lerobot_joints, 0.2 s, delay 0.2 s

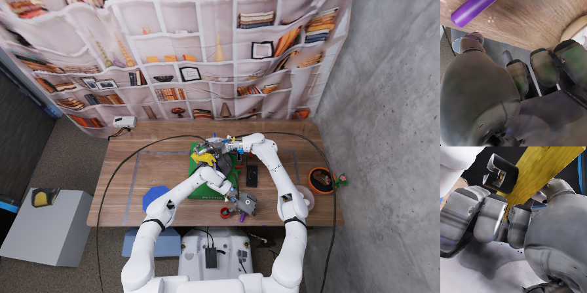R joints 0 -29 -40 -76 56 -46 57, 522 71 431, -70 66 26, -37 -65 66, 14, tips -46 -151 229, -44 -172 228, -19 -137 132, 1 -142 128, 18 -151 119. L joints 1 10 68 -69 70 -70 8, 332 -180 86, 8 -19 -98, -18 -97 18, 39, tips -81 140 222, -81 189 222, -42 139 132, -21 145 131, -2 149 119. Camera 58 -13 1304, 49 -2 -87, -1 -100 1
{"right_j1.pos": 0.1, "right_j2.pos": -28.6, "right_j3.pos": -39.6, "right_j4.pos": -75.5, "right_j5.pos": 55.7, "right_j6.pos": -45.6, "right_j7.pos": 56.9, "right_grip.pos": 15, "right_thumb_x.pos": -46.4, "right_thumb_y.pos": -151.2, "right_thumb_z.pos": 228.6, "right_index_x.pos": -44.4, "right_index_y.pos": -171.7, "right_index_z.pos": 228.0, "right_middle_x.pos": -18.9, "right_middle_y.pos": -137.4, "right_middle_z.pos": 131.7, "right_ring_x.pos": 0.7, "right_ring_y.pos": -142.0, "right_ring_z.pos": 128.1, "right_little_x.pos": 17.8, "right_little_y.pos": -150.8, "right_little_z.pos": 119.1, "left_j1.pos": 1.2, "left_j2.pos": 9.8, "left_j3.pos": 67.8, "left_j4.pos": -68.8, "left_j5.pos": 70.3, "left_j6.pos": -70.0, "left_j7.pos": 8.3, "left_grip.pos": 42, "left_thumb_x.pos": -81.4, "left_thumb_y.pos": 139.9, "left_thumb_z.pos": 222.3, "left_index_x.pos": -80.8, "left_index_y.pos": 189.0, "left_index_z.pos": 222.4, "left_middle_x.pos": -41.8, "left_middle_y.pos": 139.3, "left_middle_z.pos": 131.8, "left_ring_x.pos": -20.7, "left_ring_y.pos": 144.7, "left_ring_z.pos": 131.3, "left_little_x.pos": -1.6, "left_little_y.pos": 149.0, "left_little_z.pos": 119.1}

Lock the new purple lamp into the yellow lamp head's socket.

{"right_j1.pos": 0.1, "right_j2.pos": -28.6, "right_j3.pos": -39.6, "right_j4.pos": -75.4, "right_j5.pos": 55.6, "right_j6.pos": -45.5, "right_j7.pos": 56.9, "right_grip.pos": 0, "right_thumb_x.pos": -46.5, "right_thumb_y.pos": -151.0, "right_thumb_z.pos": 228.7, "right_index_x.pos": -44.3, "right_index_y.pos": -171.5, "right_index_z.pos": 227.9, "right_middle_x.pos": -19.0, "right_middle_y.pos": -137.5, "right_middle_z.pos": 131.5, "right_ring_x.pos": 0.7, "right_ring_y.pos": -142.0, "right_ring_z.pos": 128.1, "right_little_x.pos": 17.8, "right_little_y.pos": -150.9, "right_little_z.pos": 119.1, "left_j1.pos": -10.8, "left_j2.pos": -3.0, "left_j3.pos": 82.6, "left_j4.pos": -56.5, "left_j5.pos": 95.7, "left_j6.pos": -68.9, "left_j7.pos": 31.6, "left_grip.pos": 45, "left_thumb_x.pos": -81.4, "left_thumb_y.pos": 140.0, "left_thumb_z.pos": 222.2, "left_index_x.pos": -80.8, "left_index_y.pos": 188.9, "left_index_z.pos": 222.4, "left_middle_x.pos": -41.8, "left_middle_y.pos": 139.3, "left_middle_z.pos": 131.8, "left_ring_x.pos": -20.7, "left_ring_y.pos": 144.7, "left_ring_z.pos": 131.3, "left_little_x.pos": -1.6, "left_little_y.pos": 149.0, "left_little_z.pos": 119.1}
